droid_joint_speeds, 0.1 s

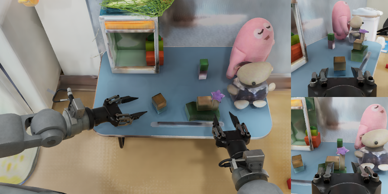R joints -44 9 -33 114 65 19 21, 487 -289 115, 90 27 -34, 29 -96 0, 45. L joints 25 -43 44 -101 -50 4 -7, 500 -28 75, 60 -70 -37, -76 -65 0, 60. Camera 36 -192 870, 53 16 -84, 21 -98 -6

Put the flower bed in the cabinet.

[0.20, 0.42, 0.09, -0.34, -0.01, -0.31, -0.10, 0.55, -0.04, -0.46, 0.02, 0.39, 0.12, -0.01, -0.12, 0.37]
